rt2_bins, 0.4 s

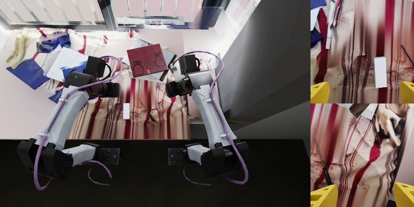R 288 -152 187, 32 18 -93, 31 -95 -7, 58. L 281 163 172, 31 -8 -95, 0 -100 8, 72. Camera -38 -43 863, 35 -2 -94, 0 -100 2

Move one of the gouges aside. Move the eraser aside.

0 115 154 102 129 136 146 112 115 108 97 128 138 129 59
